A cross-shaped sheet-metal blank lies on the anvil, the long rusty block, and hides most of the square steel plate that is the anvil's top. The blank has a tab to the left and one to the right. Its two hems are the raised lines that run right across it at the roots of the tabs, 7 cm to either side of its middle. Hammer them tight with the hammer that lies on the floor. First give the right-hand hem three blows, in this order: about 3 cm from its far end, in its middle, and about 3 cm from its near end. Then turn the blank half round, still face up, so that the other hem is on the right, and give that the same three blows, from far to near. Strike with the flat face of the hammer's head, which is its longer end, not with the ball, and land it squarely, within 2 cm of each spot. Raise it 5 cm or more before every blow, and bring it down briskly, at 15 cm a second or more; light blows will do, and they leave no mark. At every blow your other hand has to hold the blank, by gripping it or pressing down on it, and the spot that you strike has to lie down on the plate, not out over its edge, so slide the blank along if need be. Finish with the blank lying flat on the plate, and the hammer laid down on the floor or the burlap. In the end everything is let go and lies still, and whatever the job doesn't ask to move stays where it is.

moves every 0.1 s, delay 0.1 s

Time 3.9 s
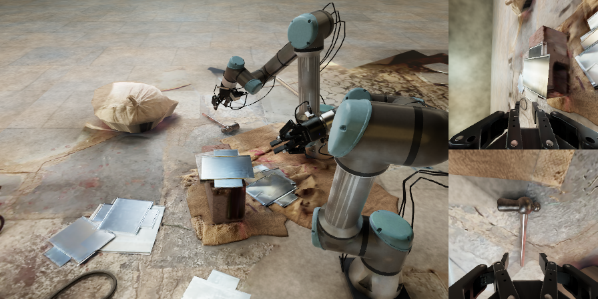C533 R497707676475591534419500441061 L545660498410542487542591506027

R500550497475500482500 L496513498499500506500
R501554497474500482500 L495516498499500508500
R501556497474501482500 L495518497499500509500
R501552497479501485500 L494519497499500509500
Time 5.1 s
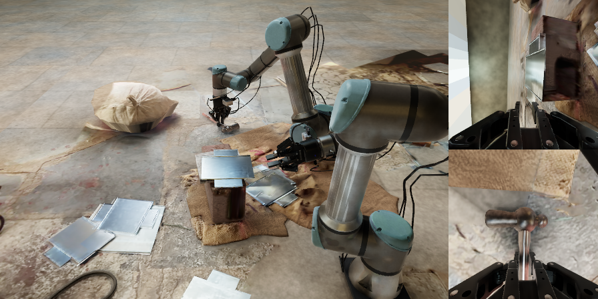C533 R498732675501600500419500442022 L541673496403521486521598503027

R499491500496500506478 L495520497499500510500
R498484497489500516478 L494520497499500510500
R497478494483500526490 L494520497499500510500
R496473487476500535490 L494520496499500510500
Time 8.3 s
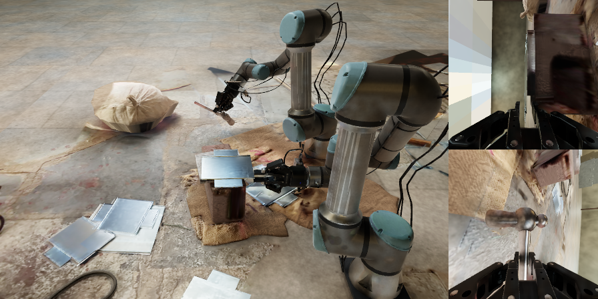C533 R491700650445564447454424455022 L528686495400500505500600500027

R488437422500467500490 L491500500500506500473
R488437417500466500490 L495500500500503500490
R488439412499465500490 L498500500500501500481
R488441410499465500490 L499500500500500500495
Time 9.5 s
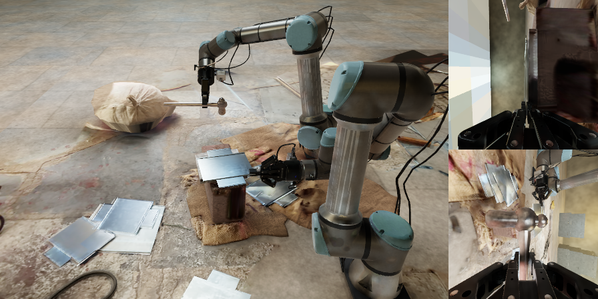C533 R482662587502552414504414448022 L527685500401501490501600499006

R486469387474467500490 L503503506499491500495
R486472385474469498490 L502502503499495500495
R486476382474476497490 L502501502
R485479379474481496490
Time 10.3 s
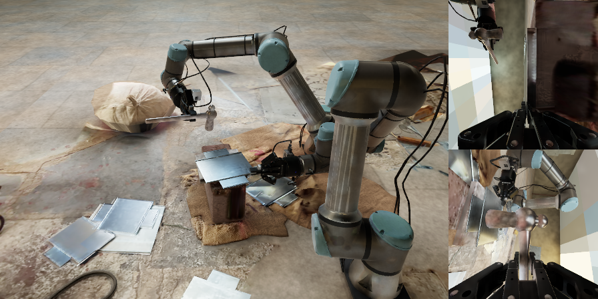C533 R475648528540510409515401496022 L528686502402501480501600498006

R492497437489499497490
R495499457493499498490
R497500475496500498490
R499501487
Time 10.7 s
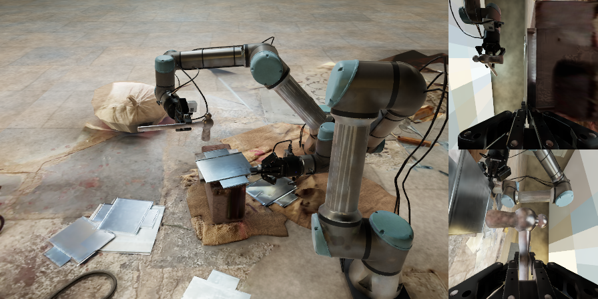C533 R473647514541502409514401504022 L528686502402501480501600498006

R499501494
R500501497
hold
hold
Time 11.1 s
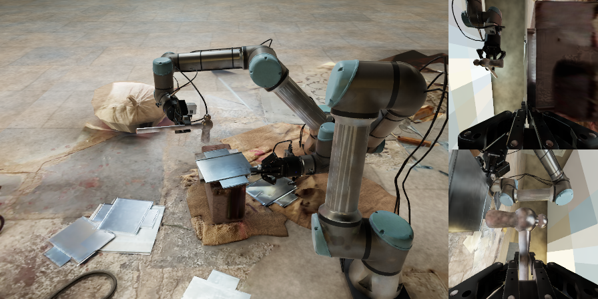C533 R473647512541500409513401506022 L528686502402501480501600498006

hold
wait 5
R496519504 L499501500
R491539507
R479583503
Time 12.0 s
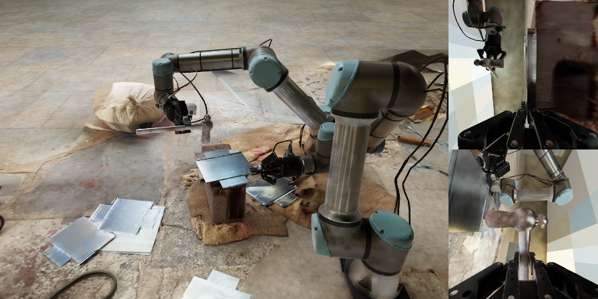C533 R473649512541500409512401506022 L528686502402501480501600498006

R469621498
R495535503
R525437511
R556410519
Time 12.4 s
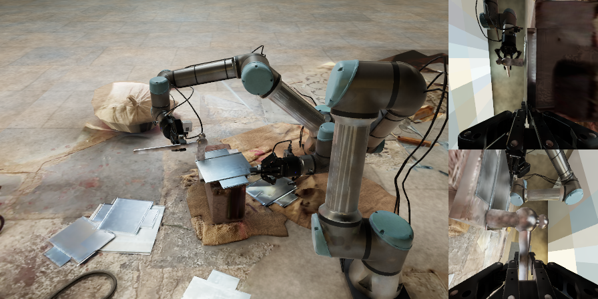C533 R468666513541500409512401506022 L527686502402501480501600499006

R577412527
R562469521
R540524513
R508583502
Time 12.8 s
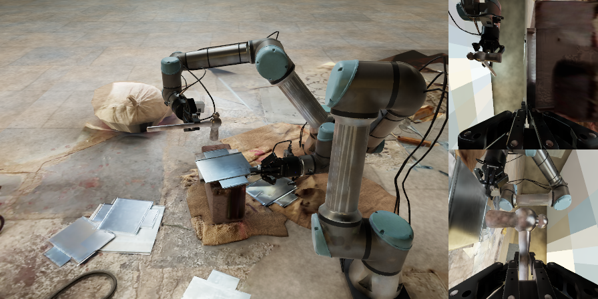C533 R482648518541500409512401506022 L527686502402501480501600498006

R484625494
R502538501
R528439509
R558411519
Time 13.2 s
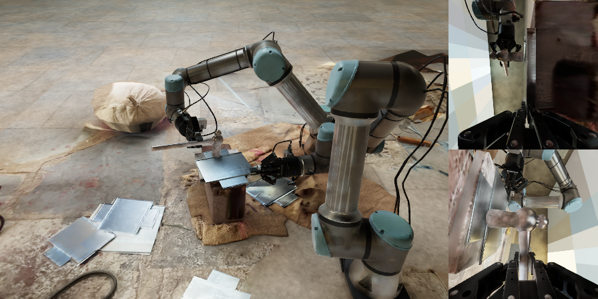C533 R482666518541500409512401506022 L527686502402501480501600498006

R578413526
R562470520
R540524512
R508582502
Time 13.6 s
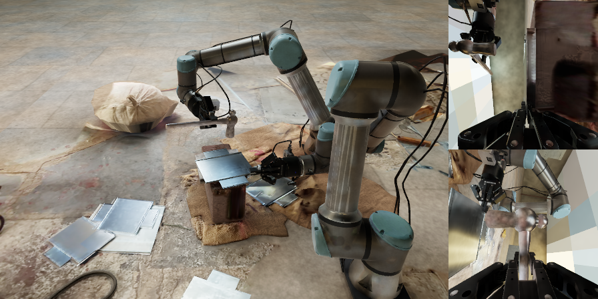C533 R498649523541500409512401506022 L527686502402501480501600498006

R484624494
R502538501
R528439509
R558410519
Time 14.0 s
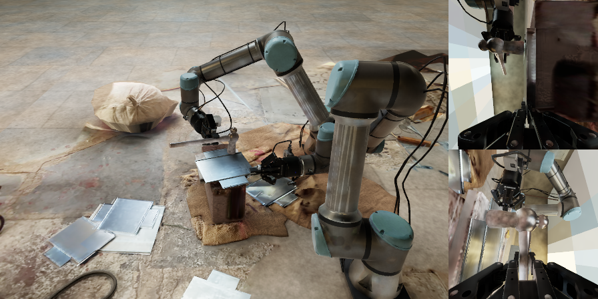C533 R497666523541500409512401506022 L527686502402501480501600498006

R578413526
R567443522
R549471515
R529487509
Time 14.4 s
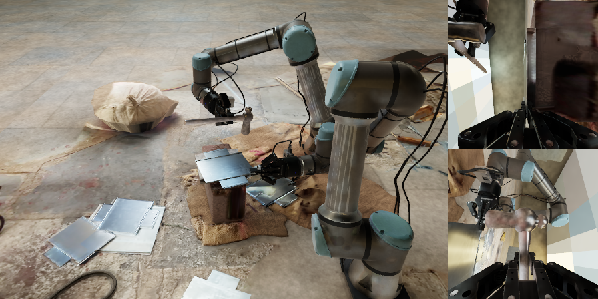C533 R513646529541500409512401506022 L527686502402501480501600498006

R515494504
R507497502
R503498501
hold
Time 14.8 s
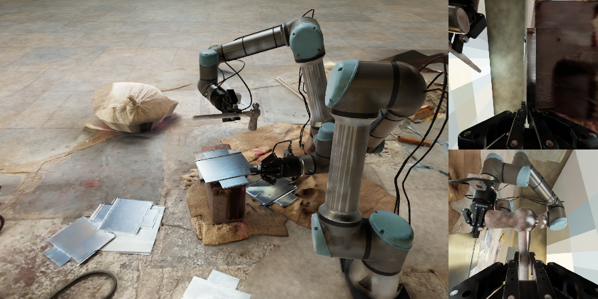C533 R517644530541500409512401506022 L527686502402501480501600498006

hold
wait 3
L500496500
L500492500501500500495
L500486499501501501495
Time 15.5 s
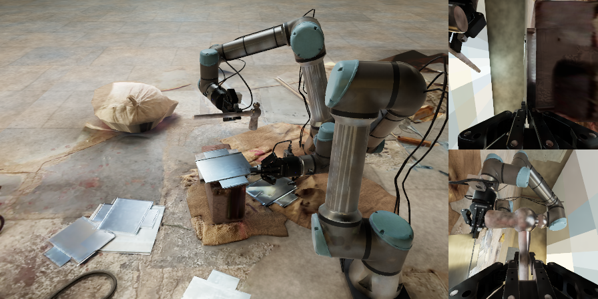C533 R517644530541500409512401506022 L527686502402501480501600498006

L499481498502503501495
L496484491502510501495
L493488485501516501495
L488493476500526501495
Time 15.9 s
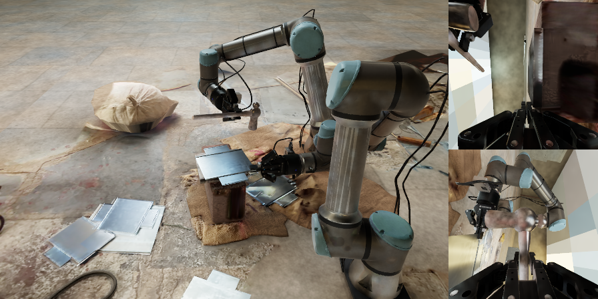C533 R517644530541500409512401506022 L527682501401501483501600500006

L483497470500533500495
L478499466500539500495
L475501465500542500495
L472502465500544500495
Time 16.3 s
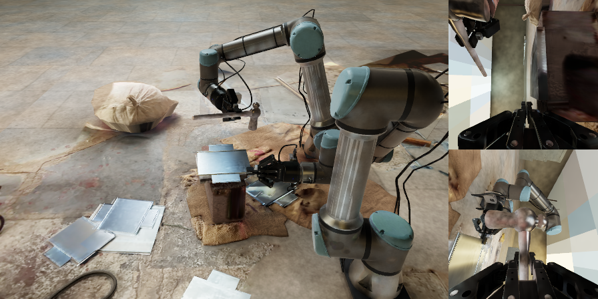C533 R517644530541500409512401506022 L523681494400500508500600500006

L471502466500545500495
L472501472500542501495
L479501476500534500495
L478501479500534500495
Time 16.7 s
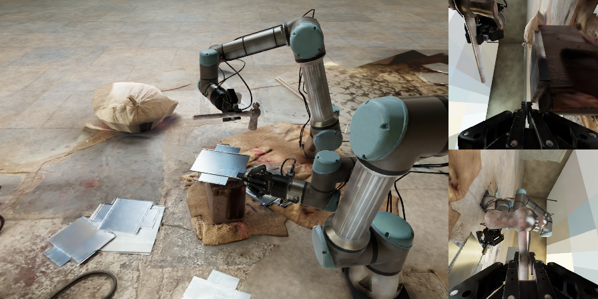C533 R517644530541500409512401506022 L514681487411500545500600500006

L482501481500528500495
L478500483500530500495
L481500486500524500495
L476500486500529500495
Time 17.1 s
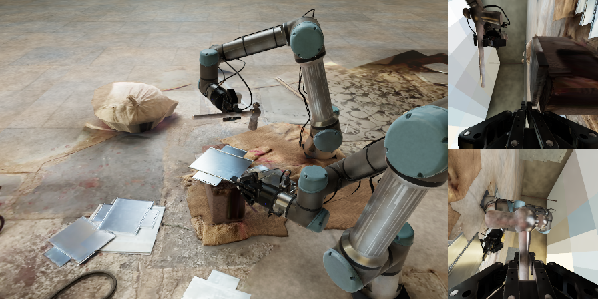C533 R517644530541500409512401506022 L510681484422500563500600500006

L471501486500533500495
L465501487500538500495
R499500500 L462501488500542500495
R498500499 L460502489500544500495
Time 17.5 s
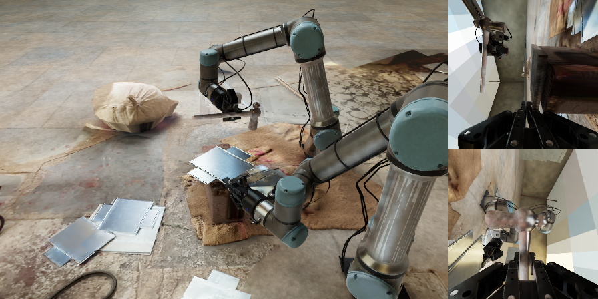C533 R517644530541500409512401506022 L503680482444500583500600500006

R493501497 L463503490500541500495
R488501495 L467504491500537500495
R477502491 L476509492500527500495
R469503487 L484513495500519500495
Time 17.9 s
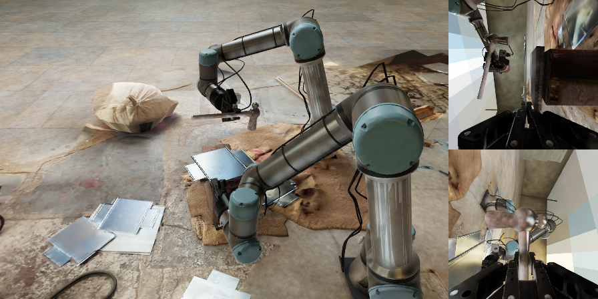C533 R515644529541500409513401506022 L494681481474500597499600500006

R459504483 L491516496500511499495
R452504480 L495518498500506499495
R448505478 L497515499
R445505477 L498512499
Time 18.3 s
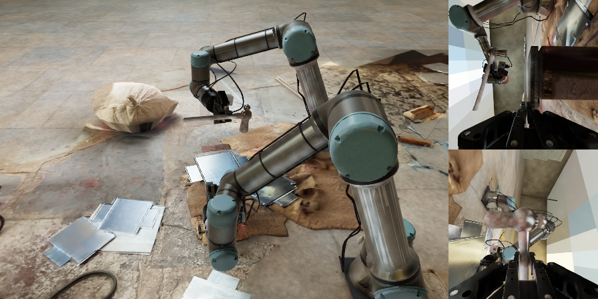C533 R505645525541500409513401506022 L492684480484500599500600500006

R444505476 L498508499500500500520
R443505476 L499505499500500500520
R443506476 L499503497500500500520
R443506476 L500502496500500500520
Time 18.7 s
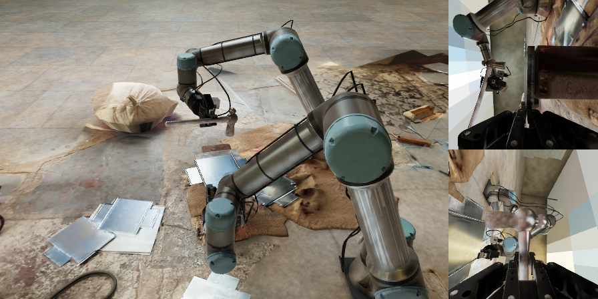C533 R492646520541500409513401506022 L492686480484500599500600500010

R446506477 L502502485500500500515
R449505478 L503502475
R457505481 L505500468
R464504484 L506499464500499499500
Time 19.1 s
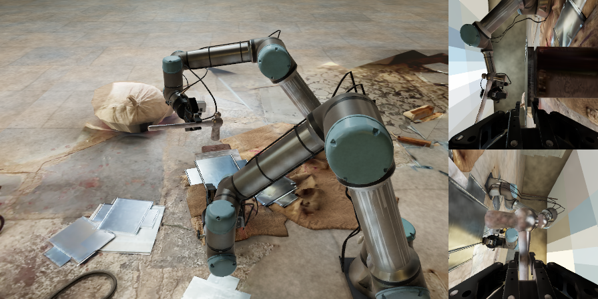C533 R479647514541500409513401506022 L492686476484500599499600500026

R475503489 L509491473500493499500
R483503492 L512482482500487500500
R490502495 L520470497500476500500
R494502497 L528461507500467500500
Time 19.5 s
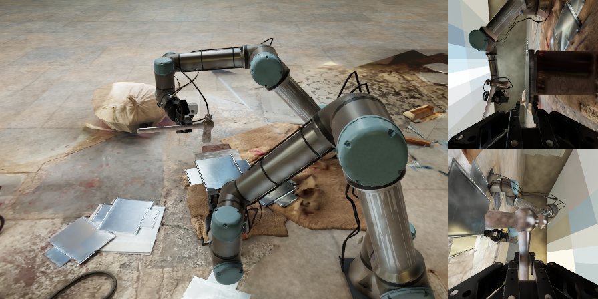C533 R474647512541500409513401506022 L494684470479500598500600500026

R497501499 L538458519500460500500
R498501499 L544460524500456500500
L538471518500465500500
L538479520500466500500
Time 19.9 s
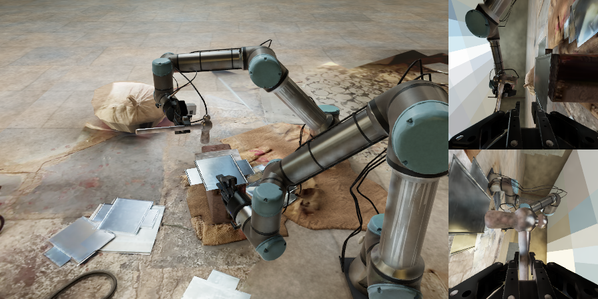C533 R473648511541500409512401506022 L503672476448500585500600500026

L532487514500472500500
L532489519500472500500
L530492516500475500500
L531494520500475500500
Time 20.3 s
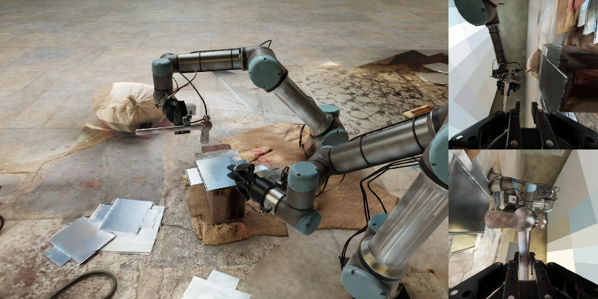C533 R472648511541500409512401506022 L510669481431500572500600500026

L530497518499476500500
L532498522499474500500
L530500520499476500500
L536504527500469500500
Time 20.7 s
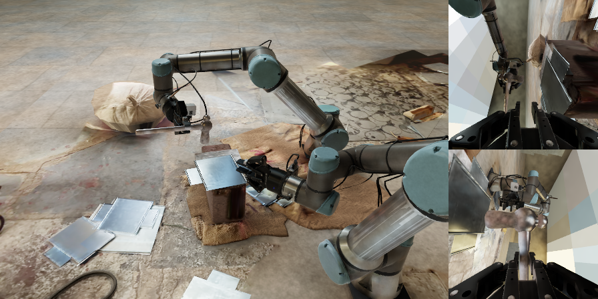C533 R472648511541500409512401506022 L517667487416500554500600500026

L543508534500463500500
L546516541500457500500
L550524546500453500500
L548535547500451499500
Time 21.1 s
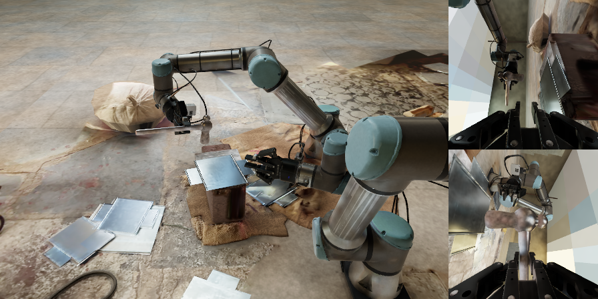C533 R473648511541500409512401506022 L525669495404500528500600500026

L544544546500451500500
L533548539500459500500
L522551534500467500500
L513542524500478500500
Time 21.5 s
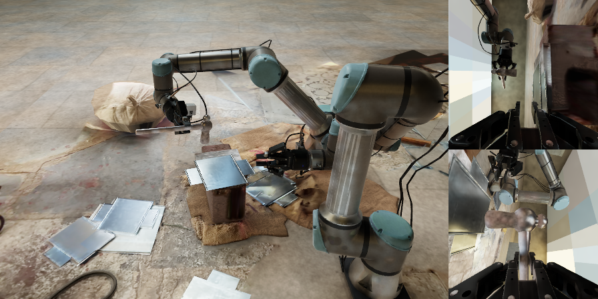C533 R473648511541500409512401506022 L534678506400500490500600500026

L506532516500486500500
L502520509500492500500
L501512505500496500500
L500506503
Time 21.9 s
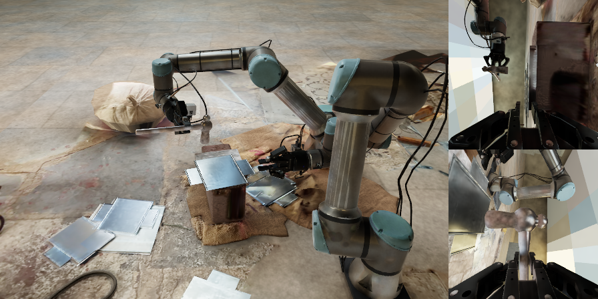C533 R473648511541500409512401506022 L536685510402500479500600500026

L500503501
L500502501
hold
hold
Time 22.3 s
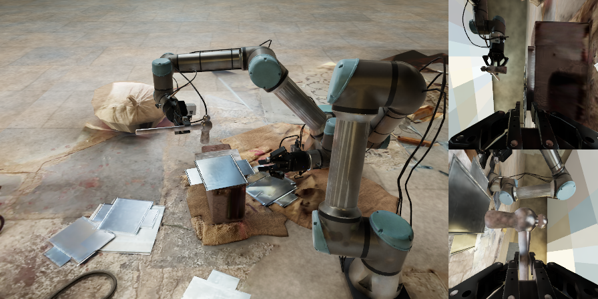C533 R473648511541500409512401506022 L536686510402500478500600500026

hold
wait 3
L496500499
L493500499
L482500497
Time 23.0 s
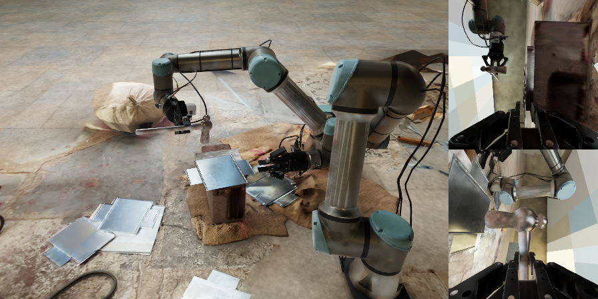C533 R473648511541500409512401506022 L535686510402500478500600500026

L473499496
L469499495
L468499495
L476499497500499500475
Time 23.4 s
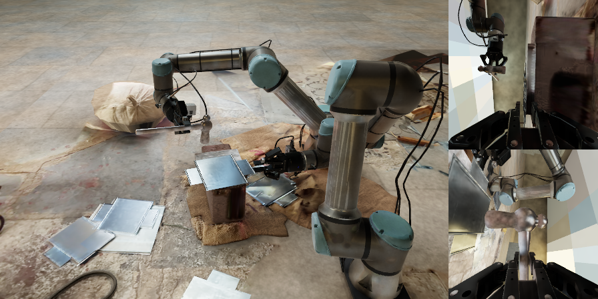C533 R473648511541500409512401506022 L530686509402500478500600500026

L483500498500499500475
L490500499500500500475
L495500499
L498498500499500500483
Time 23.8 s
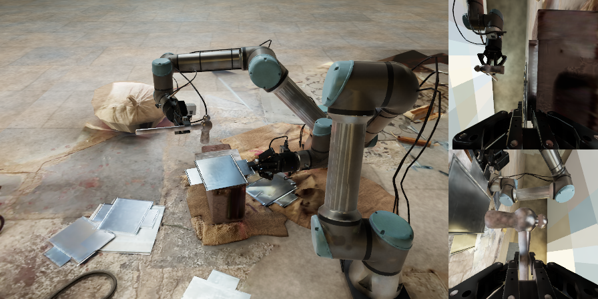C533 R473648511541500409512401506022 L525686508403500478500600500006

L499496500499500500495
L500488499499501500495
L500482499500501500495
L502482495500507500495
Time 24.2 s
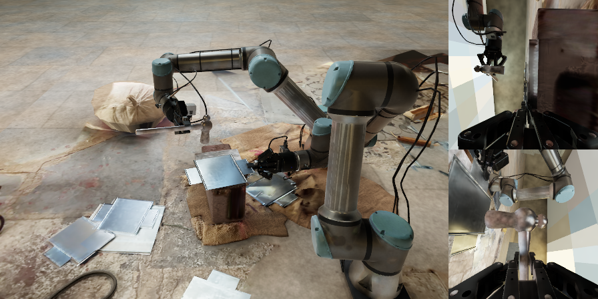C533 R473648511541500409512401506022 L525685508403500478500600499006

L503485491501512500495
L504490484500522500495
L505494478500530500495
L503497473500537500495
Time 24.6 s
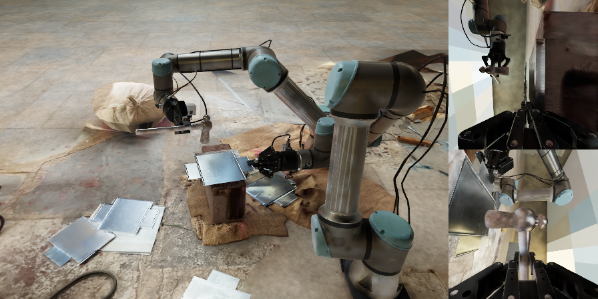C533 R473648511541500409512401506022 L525681506401500487500600499006

L502499470501541500495
L499501468501543500495
L497502468501545500495
L493502468500545500495
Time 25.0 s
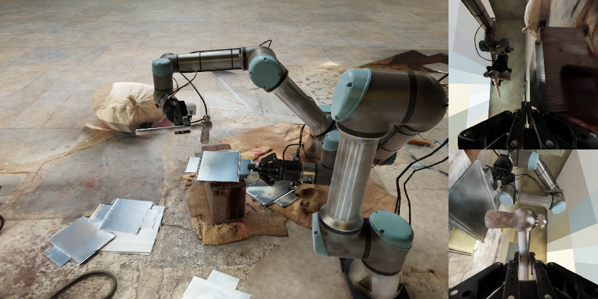C533 R473648511541500409512401506022 L525681499402500519500600500006

L491502468500545500495
L489502472500542500495
L493502477500535500495
L491501479500533500495
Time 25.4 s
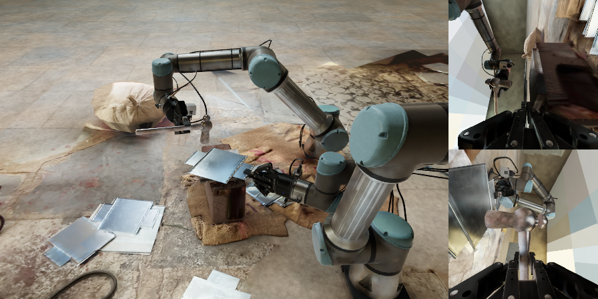C533 R473648511541500409512401506022 L522681493415500552500600500006

L493500482500528500495
L489500484500529500495
L490499486500524500495
L486500485500529500495
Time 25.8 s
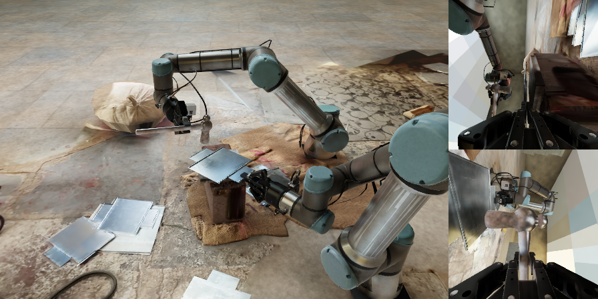C533 R473648511541500409512401506022 L520681489430500572500600499005

L481500485500532500495
L477500485501537500495
L477501486500535500495
L479503487500532500495
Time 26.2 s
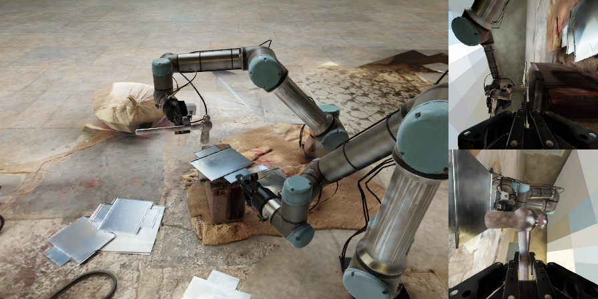C533 R473648511541500409512401506022 L515681487454500589500600500005

L485509488500523500495
L490514491499516500495
L495516494499509500495
L497516497499505500495
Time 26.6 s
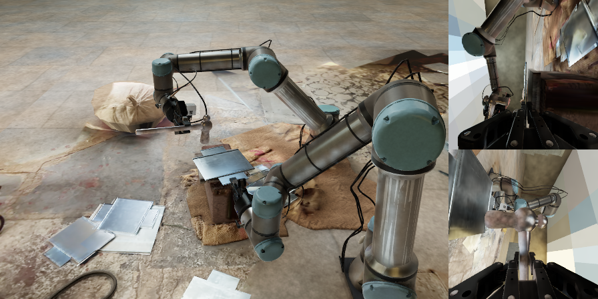C533 R473648511541500409512401506022 L511683484470501595500600499005

L499512499
L499508500
L500505500
L500502500
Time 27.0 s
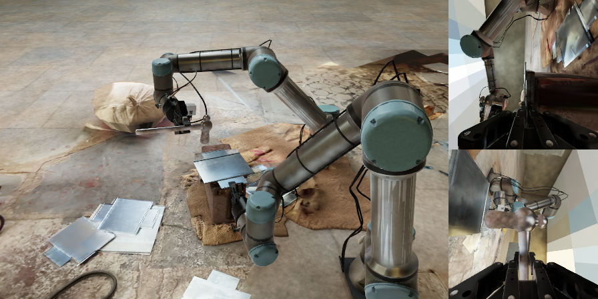C533 R473648511541500409512401506022 L511686483473501596500600499005

hold
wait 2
R494520500
R488539500
R477583496
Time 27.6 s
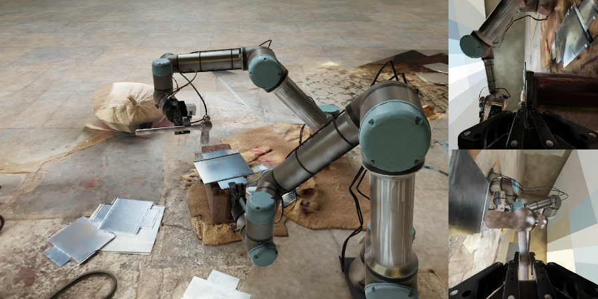C533 R472650511541500409512401506022 L511686483473501596500600499005

R468620492
R494534500
R525436509
R556409519
